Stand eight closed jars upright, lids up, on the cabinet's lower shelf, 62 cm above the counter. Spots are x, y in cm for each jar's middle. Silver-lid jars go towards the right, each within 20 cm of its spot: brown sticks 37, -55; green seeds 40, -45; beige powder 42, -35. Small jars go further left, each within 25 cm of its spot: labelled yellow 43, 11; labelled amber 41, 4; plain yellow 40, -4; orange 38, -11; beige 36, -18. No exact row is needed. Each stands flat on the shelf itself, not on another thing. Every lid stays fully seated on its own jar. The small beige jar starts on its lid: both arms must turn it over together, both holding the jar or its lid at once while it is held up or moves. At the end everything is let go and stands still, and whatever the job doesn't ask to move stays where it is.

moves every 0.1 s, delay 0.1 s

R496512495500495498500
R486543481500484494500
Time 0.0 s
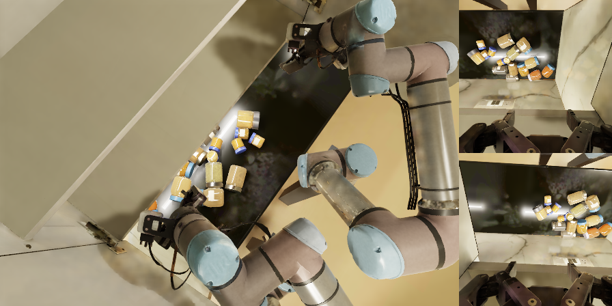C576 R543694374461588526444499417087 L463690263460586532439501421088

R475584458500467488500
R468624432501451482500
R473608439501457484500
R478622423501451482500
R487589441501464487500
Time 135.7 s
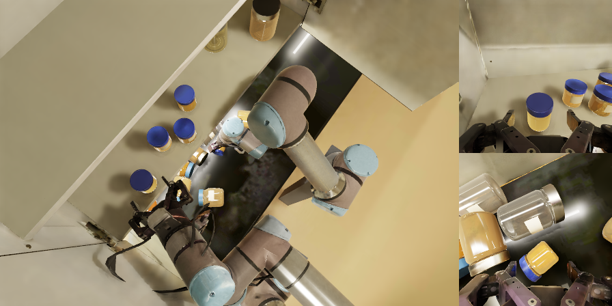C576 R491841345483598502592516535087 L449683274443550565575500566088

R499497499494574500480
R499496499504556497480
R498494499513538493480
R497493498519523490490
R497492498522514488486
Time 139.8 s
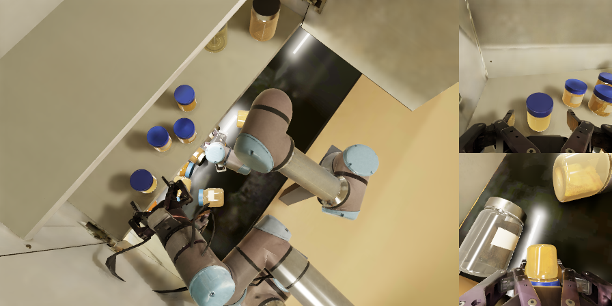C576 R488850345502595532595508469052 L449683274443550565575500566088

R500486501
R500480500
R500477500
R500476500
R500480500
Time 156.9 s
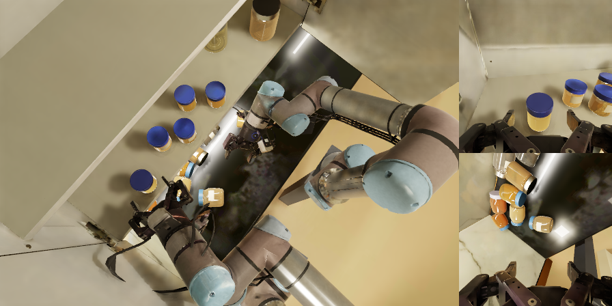C576 R505775313468575442592539500087 L449683274443550565575500566088

R436593553534458509500
R448577541527467507500
R443587538528465507500
R441594533528465507500
R439603530529463507500
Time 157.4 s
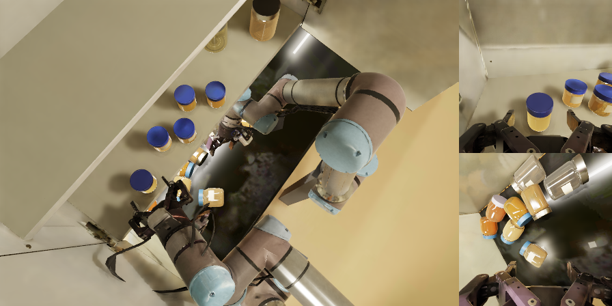C576 R486802327481590460577539550087 L449683274443550565575500566088

R440605524528464507500
R448595518524468506500
R461575511519476504500
R475550506512484503500
R486530503507491501500
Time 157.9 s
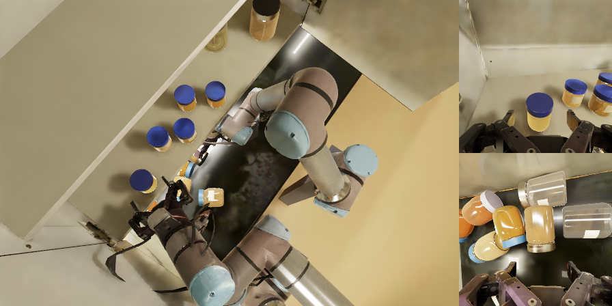C576 R473827332485596476557528577087 L449683274443550565575500566088

R493516501504495501500
R497507501
R499503500
hold
hold
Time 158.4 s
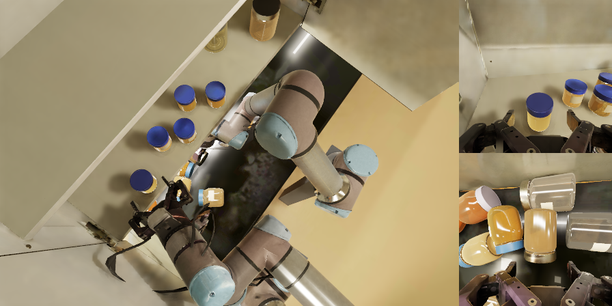C576 R471830333485597479553526580087 L449683274443550565575500566088

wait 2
R500507499
R499512497
R498518496
R497521495500501500500
R496522495
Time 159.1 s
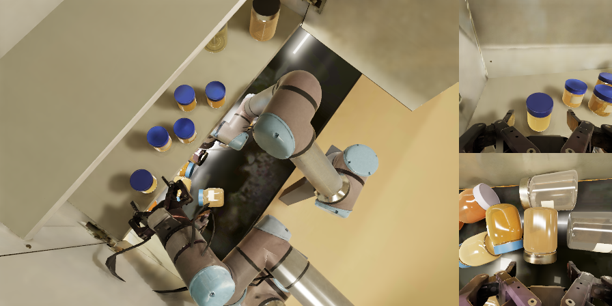C576 R471833332486597479553526581087 L449683274443550565575500566088

R497517497
R496518497
R496518497
R496520496
R496522496
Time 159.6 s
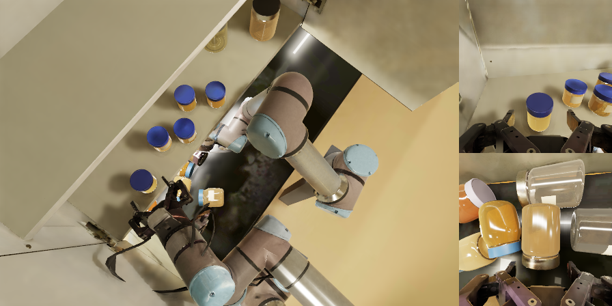C576 R470839331486597479554526580087 L449683274443550565575500566088

R496523495
R495523495
R495523495
R496520496
R496517497
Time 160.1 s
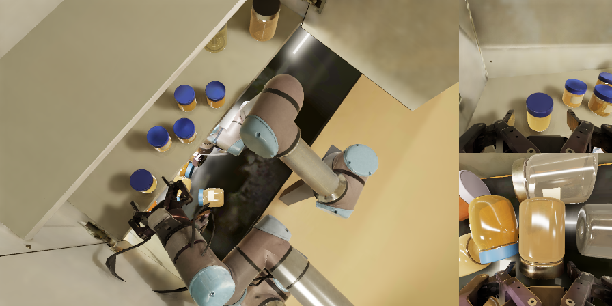C576 R469846329486597479554526580087 L449683274443550565575500566088

R497511498
R498506499
R499502500
R499499501
R499497501500500500460
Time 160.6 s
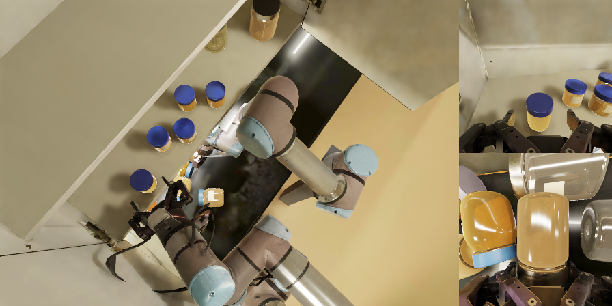C576 R468849328485597479554526580087 L449683274443550565575500566088

R499496501500500500460
R499496501500500500460
R499494501
R499495501500500500460
R499494501500500500460
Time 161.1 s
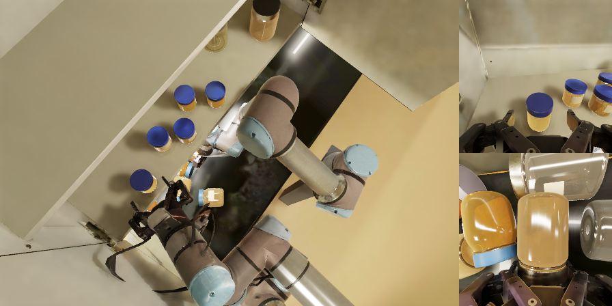C576 R468848328486597479554526580078 L449683274443550565575500566088

R504496497500501500460
R509497494500501500460
R513498491
R516499489
R518499488
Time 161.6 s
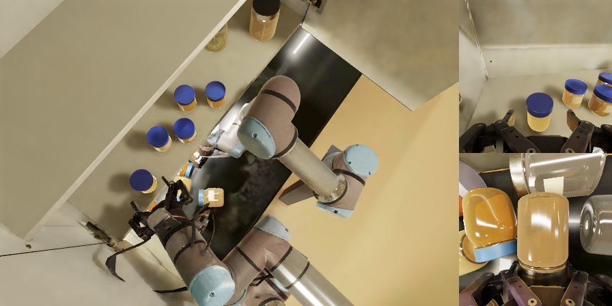C576 R471848327486597479554525580078 L449683274443550565575500566088

R519499487
R519499487
R517499488
R514499490
R511500492
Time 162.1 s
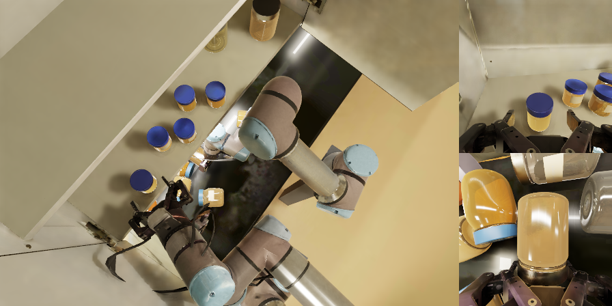C576 R477848323486597479554525580078 L449683274443550565575500566088

R507500495
R504500497
R502499498500500500514
R501499499500500500509
R500499500500500500509
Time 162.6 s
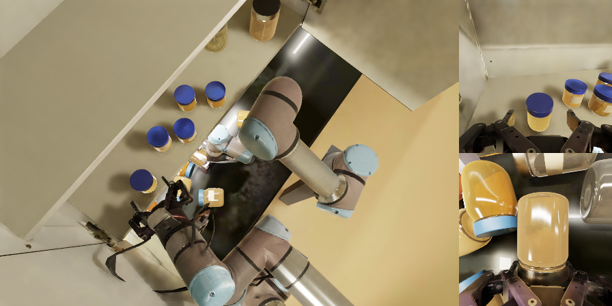C576 R479848322486597479554526580078 L449683274443550565575500566088

R500499500500500500509
R500493502500500500509
R501487503
R502482505
R502478506
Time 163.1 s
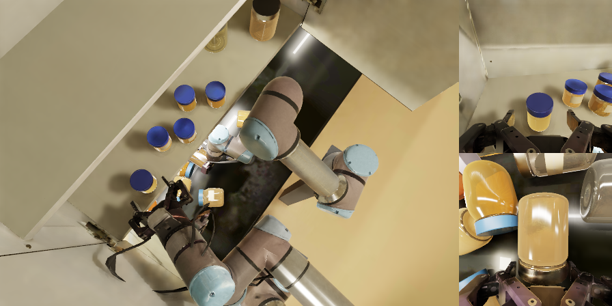C576 R479847322486597479554525580087 L449683274443550565575500566088

R503476507
R502477506
R503477506
R503477506
R503476506
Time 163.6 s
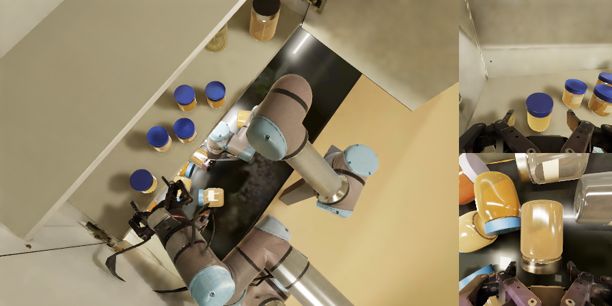C576 R480840323486597479554525580087 L449683274443550565575500566088

R503475507
R503475507
R503477506
R501482505507501504500
R499486503514502509500
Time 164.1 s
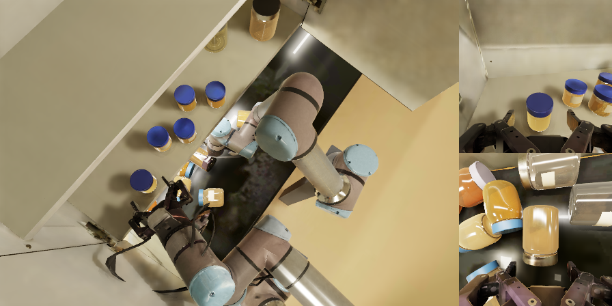C576 R481833325486597479554525580087 L449683274443550565575500566088

R497490503521503513500
R495492501525504515500
R495492501528504516500
R496494500529504517500
R496493500530504517500
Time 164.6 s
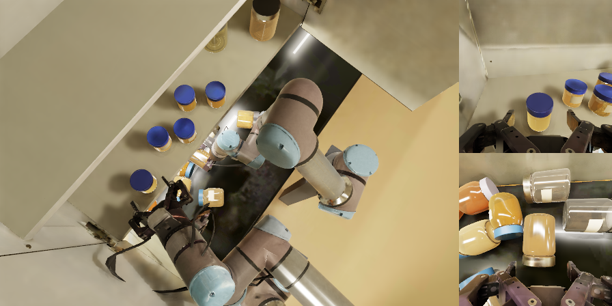C576 R480831325472596503554513583087 L449683274443550565575500566088

R496493500530504517500
R497494500522503513500
R498496500515503509500
R499497500508502506500
R499499500504501503500
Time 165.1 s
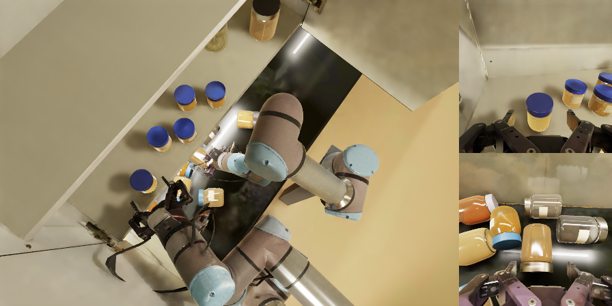C576 R479830325459588526555501583087 L449683274443550565575500566088

hold
hold
hold
hold
hold
